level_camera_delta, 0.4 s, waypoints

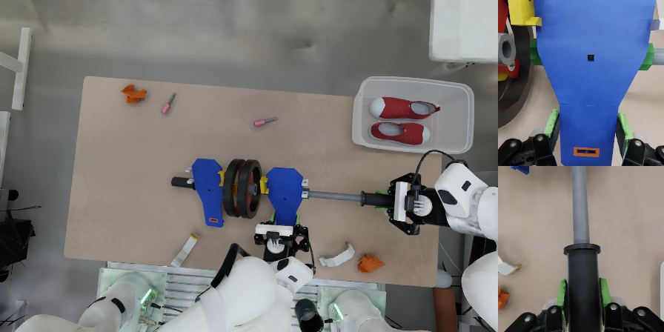R 332 629 -55, -36 93 1, 7 1 100, 33. L 105 713 -109, 27 73 63, 95 -29 -7, 59. Camera 819, 0 100 5, 100 0 0

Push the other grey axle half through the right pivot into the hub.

R488503500500500500467 L500500500500500500460
